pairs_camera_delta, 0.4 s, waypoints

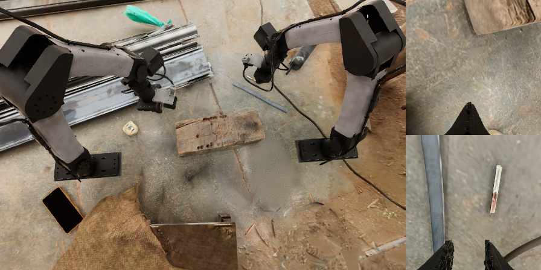R 243 -237 859, -6 26 96, 46 -85 25, 27. L -166 -90 758, 21 48 85, -13 88 -46, 0. Camera 828, 4 -24 -97

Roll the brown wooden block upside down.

R: position x=+11 y=+67 z=-34 rotation rx=+2.1 ry=-13.9 rz=-9.4 grip=+1 | L: position x=+14 y=-1 z=+5 rotation rx=-0.3 ry=+2.1 rz=+3.1
